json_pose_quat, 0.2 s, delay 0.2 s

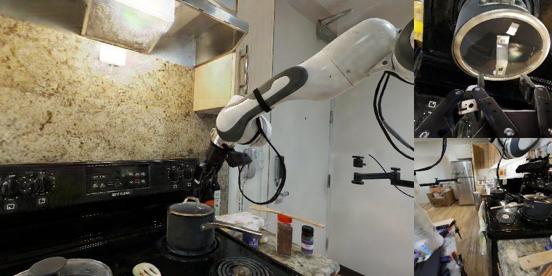R 707 -161 273, 47 -4 -88, 9 100 0, 51. Camera 342 505 439, 46 -89 1, -89 -46 4
{"arm": {"position": [0.707, -0.161, 0.273], "rotation": [0.241, 0.044, 0.969, -0.012], "gripper": 0.051}}

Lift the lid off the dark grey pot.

{"arm": {"position": [0.733, -0.160, 0.230], "rotation": [0.240, 0.041, 0.970, -0.008], "gripper": 0.052}}
